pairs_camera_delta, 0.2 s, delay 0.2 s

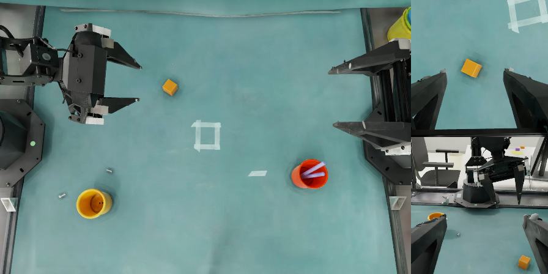R 185 -52 383, -100 0 -3, 0 -98 18, 66. L -133 -98 515, 65 0 76, -11 99 9, 51. Camera 668, 1 -21 -98

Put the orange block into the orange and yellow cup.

R: position x=+0 y=+0 z=+0 | L: position x=+21 y=-19 z=+39 rotation rx=+2.0 ry=-14.8 rz=+8.9 grip=-1
